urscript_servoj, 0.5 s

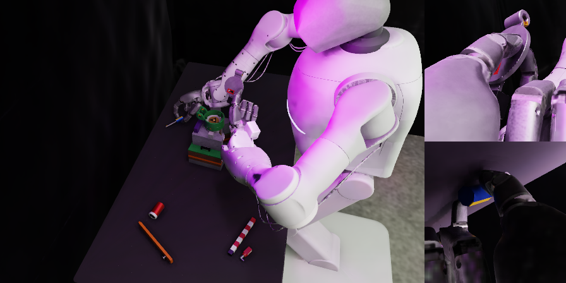R joints 81 -20 -35 60 -37 -40 -23, 603 -123 10, 35 39 -85, -74 67 1, 28, tips -49 -75 200, -46 -110 199, -28 -77 98, -6 -78 91, 12 -85 82. L joints 70 -52 -11 105 50 34 -18, 340 0 309, 5 -52 85, -22 -84 -50, 4, tips -41 90 190, -42 101 190, -26 79 99, -6 81 93, 13 87 83. Camera 227 890 994, 16 -67 -72, -97 -22 0
servoj([1.4162, -0.3440, -0.6046, 1.0389, -0.6537, -0.7048, -0.4050]) # right
rq_move(179) # right
set_thumb([-0.049, -0.075, 0.200]) # right
set_index([-0.046, -0.110, 0.199]) # right
set_middle([-0.028, -0.077, 0.098]) # right
set_ring([-0.006, -0.078, 0.091]) # right
set_little([0.012, -0.085, 0.082]) # right
servoj([1.2135, -0.9128, -0.1959, 1.8306, 0.8797, 0.5984, -0.3135]) # left
rq_move(244) # left
set_thumb([-0.041, 0.090, 0.190]) # left
set_index([-0.042, 0.101, 0.190]) # left
set_middle([-0.026, 0.079, 0.099]) # left
set_ring([-0.006, 0.081, 0.093]) # left
set_little([0.013, 0.087, 0.083]) # left

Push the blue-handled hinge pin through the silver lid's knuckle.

servoj([1.4108, -0.3372, -0.6012, 1.0296, -0.6515, -0.7064, -0.4004]) # right
rq_move(255) # right
set_thumb([-0.046, -0.082, 0.197]) # right
set_index([-0.044, -0.104, 0.196]) # right
rq_move(255) # left
